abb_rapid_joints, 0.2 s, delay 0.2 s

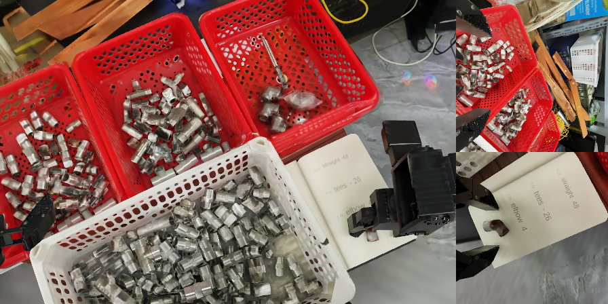R joints -64 -75 94 -128 -147 21 -70, 238 -254 35, -8 -2 -100, -17 -98 4, 37. L joints 17 11 28 -153 -12 72 -56, 382 322 183, 79 -26 -56, -31 -95 0, 82. Camera 164 31 806, 33 -5 -94, -16 -99 0
T_ROB_R: MoveAbsJ [-63.6,-74.9,93.9,-127.9,-147.3,21.3,-70.3], vmax, fine, tool0;
T_ROB_R: g_MoveTo 37.0;
T_ROB_L: MoveAbsJ [17.4,10.6,27.6,-153.2,-12.2,71.6,-56.4], vmax, fine, tool0;
T_ROB_L: g_MoveTo 82.4;

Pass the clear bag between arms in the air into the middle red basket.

T_ROB_R: MoveAbsJ [-68.5,-77.0,90.6,-130.5,-153.9,27.9,-75.1], vmax, fine, tool0;
T_ROB_R: g_MoveTo 38.5;
